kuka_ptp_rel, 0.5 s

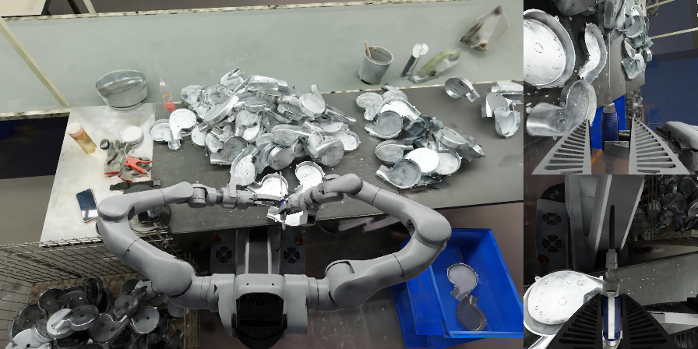R joints 47 -71 -144 -128 -20 34 38, 377 -102 152, 9 43 -90, -6 90 42, 28. L joints -18 62 135 -116 -149 22 -14, 418 -55 170, 12 -91 -41, -1 -41 91, 59. Camera -107 13 1402, 47 -1 -88, 2 -100 2

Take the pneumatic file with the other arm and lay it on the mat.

R: GRIP(0.0)
L: PTP_REL {A1 5.44, A2 -4.88, A3 -4.05, A4 0.61, A5 -1.41, A6 -4.76, A7 1.60}
L: GRIP(60.0)
